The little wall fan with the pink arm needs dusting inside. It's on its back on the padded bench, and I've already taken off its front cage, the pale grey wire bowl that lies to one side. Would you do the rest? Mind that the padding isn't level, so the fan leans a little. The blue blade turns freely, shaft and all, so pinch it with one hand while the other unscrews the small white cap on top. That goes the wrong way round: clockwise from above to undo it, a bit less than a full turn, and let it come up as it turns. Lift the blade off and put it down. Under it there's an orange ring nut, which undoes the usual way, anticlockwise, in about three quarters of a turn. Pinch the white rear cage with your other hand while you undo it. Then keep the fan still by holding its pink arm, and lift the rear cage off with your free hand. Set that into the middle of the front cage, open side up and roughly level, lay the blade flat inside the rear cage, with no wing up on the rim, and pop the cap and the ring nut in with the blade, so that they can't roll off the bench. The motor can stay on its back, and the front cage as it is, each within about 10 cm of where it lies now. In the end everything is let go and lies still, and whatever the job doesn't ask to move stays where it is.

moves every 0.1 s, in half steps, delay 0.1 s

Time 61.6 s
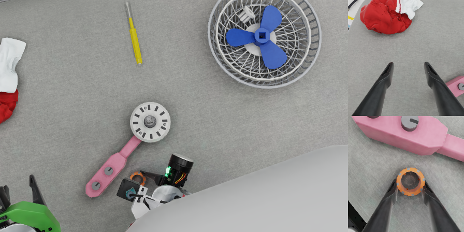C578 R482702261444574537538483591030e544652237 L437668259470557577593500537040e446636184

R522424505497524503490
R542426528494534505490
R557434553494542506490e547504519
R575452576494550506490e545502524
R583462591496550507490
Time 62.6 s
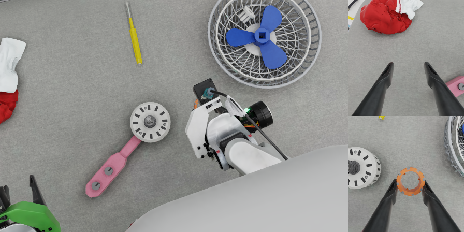C578 R515680295477576561592496539030e560653243 L437668259470557577593500537040e446636184

R578500592494548506490
R578502592496548507490
R577504589494548505490
R555502565495534503490
R533500542499520504490e478484524
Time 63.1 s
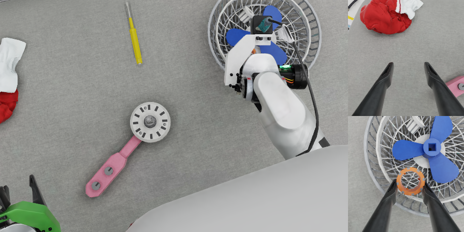C578 R535681318500579561600502497030e558649252 L437668259470557577593500537040e446636184

R515502519499510502490e483494507
hold
hold
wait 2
R501508496500506500490
R504516493500510500490
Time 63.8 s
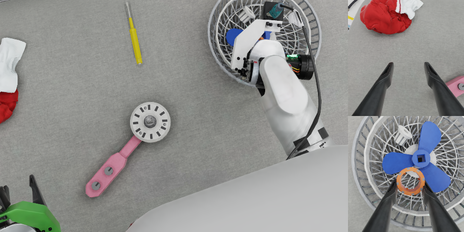C578 R538681322504580560599503490030e555648255 L437668259470557577593500537040e446636184

R505534489497514501490
R506548487497518501490
R501546490497512501490
R499542496
R498526499
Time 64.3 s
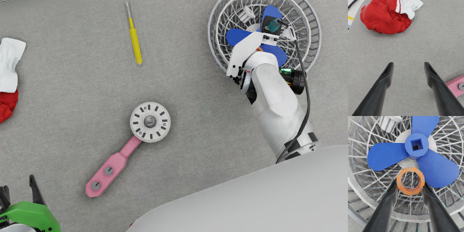C578 R539691320510580559598503479030e552647254 L437668259470557577593500537040e446636184

R498512499
R497504501500502500514
R500500500500502500506
hold
hold
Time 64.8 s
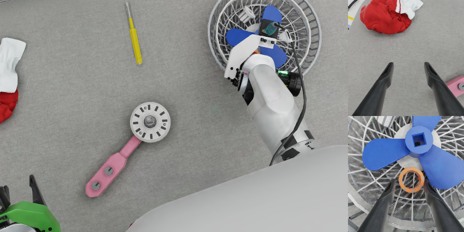C578 R538693320510580559597504478036e550647255 L437668259470557577593500537040e446636184

hold
hold
R503492499
R500482500
R504456495503496499500
R505434489504492499500
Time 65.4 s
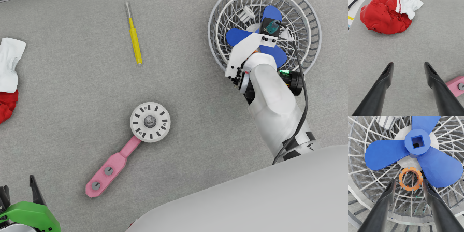C578 R539690319510580559598503478036e552648253 L437668259470557577593500537040e446636184

R517428472513480498505
R527424454522468496505
R537432434525460495500e568526416
R540438425525456493500e571512407
R533460441516472495500
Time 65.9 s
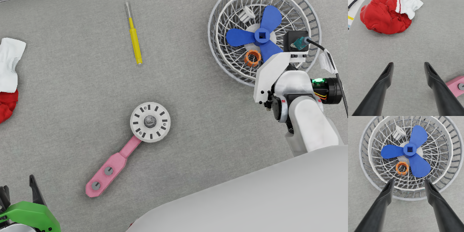C578 R544671308495569572600503505039e566653240 L437668259470557577593500537040e446636184

R519478466509484497500
R509490486504492499500
R503498497
hold
hold
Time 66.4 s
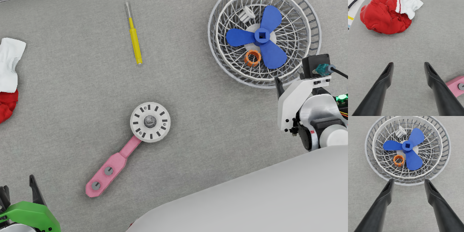C578 R548667302488565575599500516040e573653232 L437668259470557577593500537040e446636184

hold
hold
hold
hold
hold
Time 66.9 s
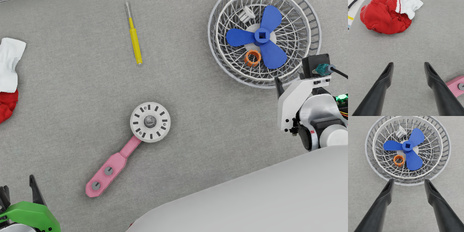C578 R548666302488565575599500516040e573653232 L437668259470557577593500537040e446636184

hold
hold
hold
hold
hold
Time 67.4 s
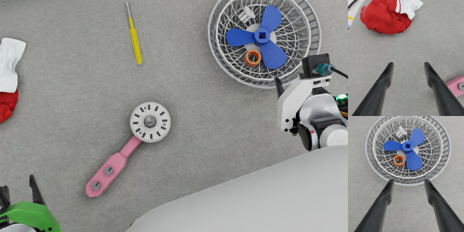C578 R548666302488565575599500516040e573653232 L437668259470557577593500537040e446636184

done
